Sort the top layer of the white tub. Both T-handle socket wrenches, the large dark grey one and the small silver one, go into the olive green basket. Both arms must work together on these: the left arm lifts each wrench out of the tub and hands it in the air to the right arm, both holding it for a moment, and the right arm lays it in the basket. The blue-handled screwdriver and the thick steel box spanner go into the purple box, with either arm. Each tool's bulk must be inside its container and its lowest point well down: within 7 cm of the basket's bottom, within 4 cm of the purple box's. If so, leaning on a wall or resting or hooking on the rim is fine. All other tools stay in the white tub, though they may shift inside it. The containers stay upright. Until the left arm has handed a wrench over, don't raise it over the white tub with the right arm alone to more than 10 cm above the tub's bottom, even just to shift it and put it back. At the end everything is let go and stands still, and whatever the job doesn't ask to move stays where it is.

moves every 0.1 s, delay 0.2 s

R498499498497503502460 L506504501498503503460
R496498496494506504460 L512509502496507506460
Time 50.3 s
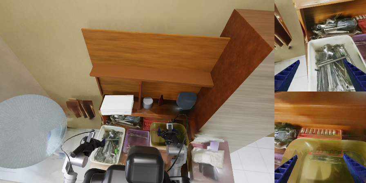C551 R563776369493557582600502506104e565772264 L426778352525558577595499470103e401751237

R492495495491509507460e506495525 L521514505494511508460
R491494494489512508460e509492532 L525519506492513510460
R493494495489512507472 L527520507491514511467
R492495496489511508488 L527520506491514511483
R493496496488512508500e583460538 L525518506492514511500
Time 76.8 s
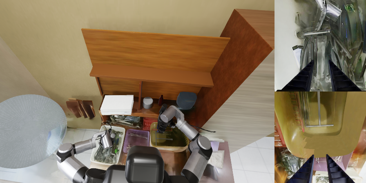C551 R546778363492600500494500400029e596712312 L434819345485597519597519482036e394727303

L500501499500500500464
L500501499500500500464
L500501498500500500476
L500501498500500500476
L500501499499500500476
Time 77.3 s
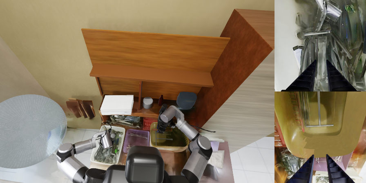C551 R546778363492600500494500400029e596712312 L434819345484597519596519482025e394727303

hold
hold
hold
hold
L500493497
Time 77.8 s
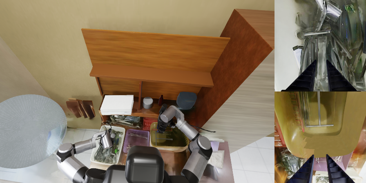C551 R546778363492600500494500400029e596712312 L434819345484597519597519482025e394727303

L500486496
L506470501
L513457506500500500490
L525455513
L532459517
L534467515
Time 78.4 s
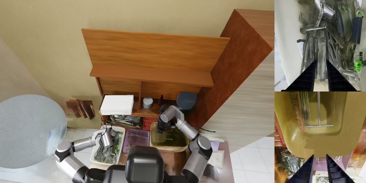C551 R546778363492600500494500400029e596712312 L438807343484597516597519482025e395723305

L529473514
L528481512
L531484511e524490523
L532490509e526488523
L532493510
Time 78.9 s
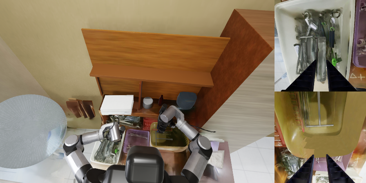C551 R546778363492600500494500400029e596712312 L454794348485597516597518482025e406722316

L533497506
L533499506
L533500507e531490517
L533499507e531485516
L531502510
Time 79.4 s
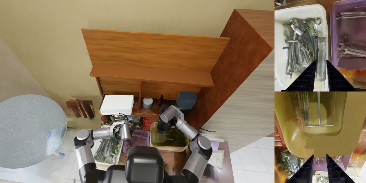C551 R546778363492600500494500400029e596712312 L470793349485597516597518481025e420721324

L531508509
L524517510
L520522512e524502504
L512528512e519504502
L508528513
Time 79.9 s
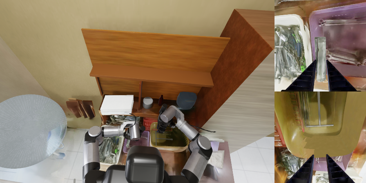C551 R546778363492600500494500400029e596712312 L487799352485597517597518481025e436721329

L505530512
L505531511
L503528509
L501524506
L500518504
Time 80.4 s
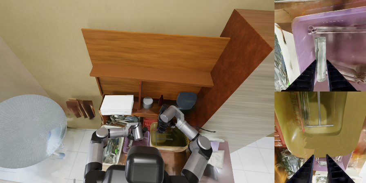C551 R546778363492600500494500400029e596712312 L492814357485597517597518481025e445726328

L500515503
L500508502501500500514
L499501502501500500513
L500498502501500500511
L500499503
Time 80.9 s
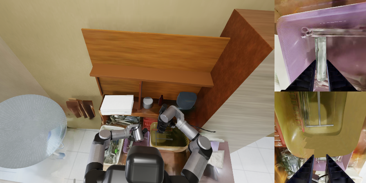C551 R546778363492600500494500400029e596712312 L492822358485597517597519482031e447731327

L500499502
L500499502
L500493501
L500488501
L499475500499504500500
L497465498498509500500
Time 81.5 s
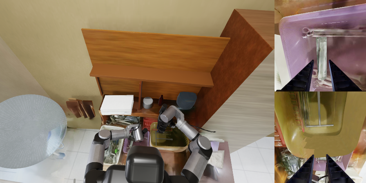C551 R546778363492600500494500400029e596712312 L492822358484597518596519482037e447730327

L492459494498514499500
L488458487497518499500e470482501
L484464486497519500500e470483499
L483470487497518499500
L477480493497518500485
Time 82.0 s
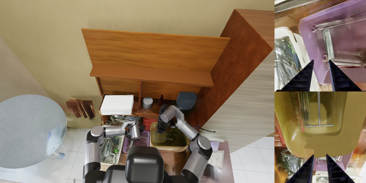C551 R546778363492600500494500400029e596712312 L487803355488598516590517459037e436721329

L475487497497519500485
L473495498497518499492
L472499500497517499500
L471502501496518500500
L471502501496518500500
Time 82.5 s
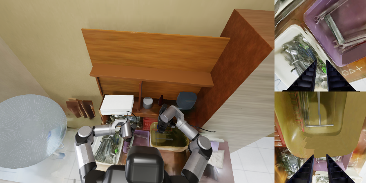C551 R546778363492600500494500400029e596712312 L475795352494599513570514430023e421714326

L471504502497517499500
L471506502497517499500
L472508502497517500500
L472510503496517500500
L473512504496517500500
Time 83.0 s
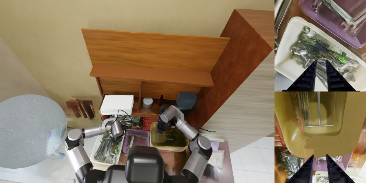C551 R546778363492600500494500400029e596712312 L460797354498600509542509410023e409711320

L473514506497516500500
L476514505497515500500
L479512504497512500500e494508493
L483510503498510500500e495508495
L490506502499505500500
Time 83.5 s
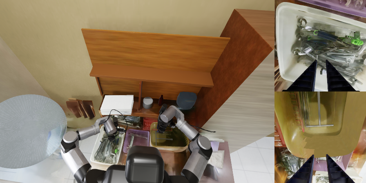C551 R546778363492600500494500400029e596712312 L447803357500600503511503401023e403711316

L492504502499502500500
L492504502499503500500
L492505502499503500500
L493504501
L494504501500501500500
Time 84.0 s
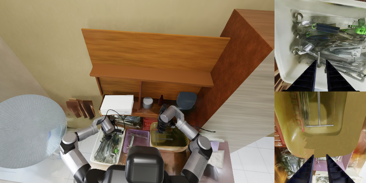C551 R546778363492600500494500400029e596712312 L442806358500600501501501400023e402713315

L494503501500502500500
L494503501
L494503501499502500500
L495503501
L497502500
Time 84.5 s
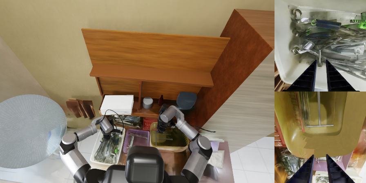C551 R546778363492600500494500400029e596712312 L440807359501600500497500400023e401714314

hold
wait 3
L501506500
L501512500
L500516500
L499516500
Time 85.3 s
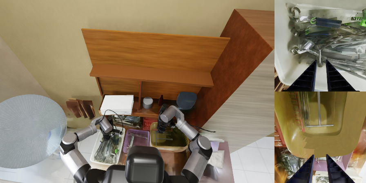C551 R546778363492600500494500400029e596712312 L439810359501600500496500400023e401715314

L500514500
L499511500
L499509500
L499507500
L500506500
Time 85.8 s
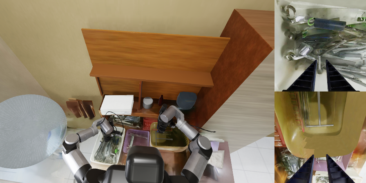C551 R546778363492600500494500400029e596712312 L439816359501600500496500400023e403718315

L500506501
L500506500
L499505500
L499504500
L500502501500499500478
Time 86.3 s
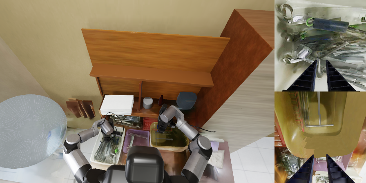C551 R546778363492600500494500400029e596712312 L439819359501600499496500400023e403720315

L500501501500500500478
L500500501500500500491
L500500500500500500493
L500500500500500500493
L500500500500500500493
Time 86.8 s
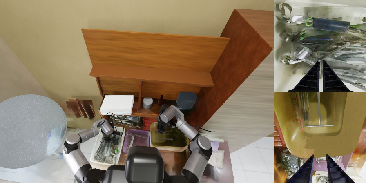C551 R546778363492600500494500400029e596712312 L439820359501600499496499400009e404720315

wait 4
L502496500
L504491500
L508479498
L510469496
L509466491501496500493
L506467486500492501493
Re503493499 L504475487499494501493
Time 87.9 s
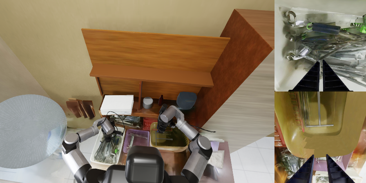C551 R546778363492600500494500400029e596711312 L442811357501600499499499400009e402716315

Re503493499 L506474487500492500493
L506471484499487500493
L506475488499490500493
L511477490499488500493e500497500
L517476488499483501493e503499503
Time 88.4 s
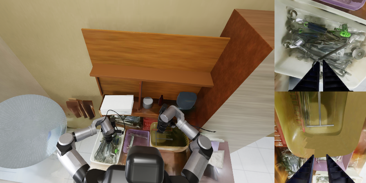C551 R546778364492600501494500400029e596710312 L444799349500600497516497401009e399709313

R495498494500502501500 L523480490499482500493
R491496490501503501500 L525484493499483500493
R485495482501504501500 L526488496498482501493
R480495477500505501500 L527491498498482501493
R478494475501504502500 L527493501499482501493
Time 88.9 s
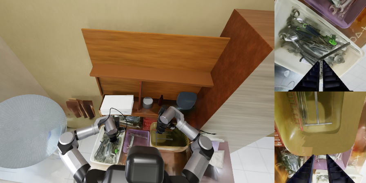C551 R544777362491600501491500400029e597710312 L453789344500600495545495411009e401708315

R478493475501505502500 L527494501499482500493
R479493475501505501500 L528495501498482500493
R479493475501505501500 L527495501498482501493
R478493476501505502500 L526495501498482501493
R477493477501504502500 L523496501498482501493
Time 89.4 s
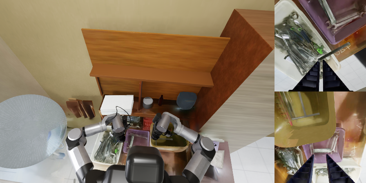C551 R532774348489599503478501402029e598709311 L468785342501600491576493435009e412710323

R474494478501504501500 L520497501498482501493e513494507
R472495480501505501500 L518497500498481500493e511493506
R473498484501504501500 L515497501499481501493
R474500487501504501500 L513498501498482501493
R476501491500505501500 L512498501498482500493
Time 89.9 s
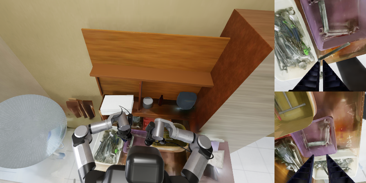C551 R520771339487599506468501405029e595709313 L479784342503599488592492463009e420709326

R479501494500505501500 L511497501499481500493
R483501497501505501500 L510497500499482500493
R486502498501505501500 L509498500498482500493
R488502498500506501500 L508498500498481501493
R489502498500506501500 L507498500498481501493
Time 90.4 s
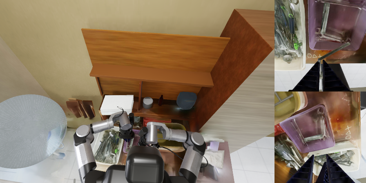C551 R509771335485599508459501409029e587710318 L485783342506599487600493497009e422710327

R491501499501505501500 L506498501498482500493
R492501499501505501500 L505499501498482500493
R493501499500505501500 L504499501498481500493
R494501499500505501500 L504499500498481500493
R495501500501506501500 L504498500498482501493
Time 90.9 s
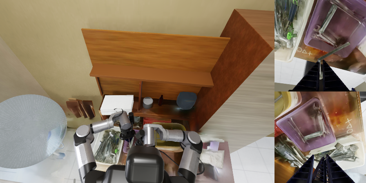C551 R503772335484598511448501415029e583712319 L488783342510598486593496536009e422710327

R495501499501506501500 L504499500498482501493
R496501499500505501500 L504498500499482500493
R496501499500505501500 L503499500499482500493
R496501499501505500500 L504499500499485500493
R496502499501503500500 L504499500499488500493
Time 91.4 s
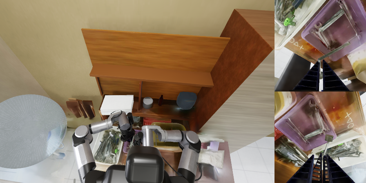C551 R500772335483598513438500421029e581712320 L490782342514598486575499566009e420710327

R497501499 L502499500500494500493
hold
hold
hold
hold
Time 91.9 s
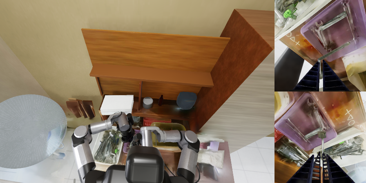C551 R499773335483597515435500424029e579713321 L492782341515598487565499576008e419710326

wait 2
R499504499
R498508498
R498513499
R498515500
R499514501
R499511501
R499509501
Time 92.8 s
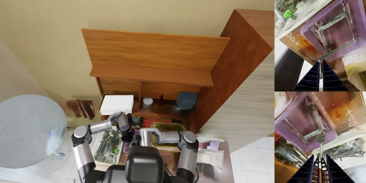C551 R498777335483597516435501424029e579715320 L492782342516598488565499576008e419710326

R499508501
R500507501
R500507501e499511498
R500507501e498512498
R500506500
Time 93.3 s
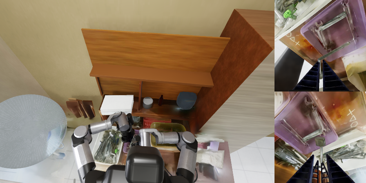C551 R497781336483597515435501424029e578717320 L492782342516598488565499576008e419710326

R501503501499501500470
R501502500499501500470
R501501500500500500484
R500501499500500500492
R500501499499500500492
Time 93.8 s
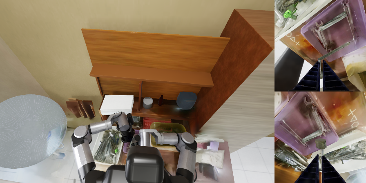C551 R497783336483597515435500424009e578720320 L491782341515598488565499576008e419710326

R500501499499500500492
hold
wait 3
L500499501500500500521
L501499501500500500521
L500499500500500500515
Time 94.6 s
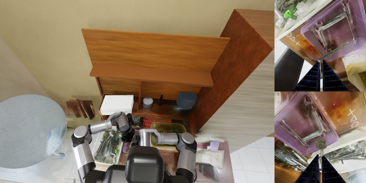C551 R497783336483597515435500424009e578721320 L491782342515598488565499576011e419710326

R500498502
R500499502 L499492499
R500499502 L499485499
L492485502
L483489503
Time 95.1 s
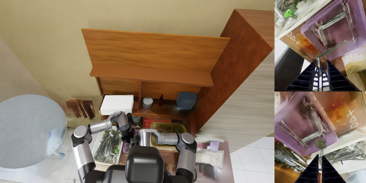C551 R497783336483598514435500424009e578721319 L492780341516598487565499576028e418709326

R508497503501498499492 L475503505501503501500
R515496505500496499492 L472515505503506500500
R524493508499494499492 L470520504504508500500
R530492510499493499492 L470520503505511500500
R532492511500493498492e526497489 L471520503506512500500
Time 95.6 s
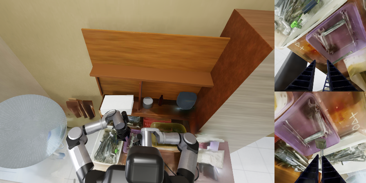C551 R501782337483598514439501421009e581719318 L482780344516598490570496572028e412708323

R532493509499492498492e524498488 L470520503506512500500
R533495509498492498492 L472520503506511500500e482510484
R534496512499493499492 L473521503505511500500e484511485
R533497511499493499492 L479520503505511499500
R534499511499493498492 L483519504506511500500
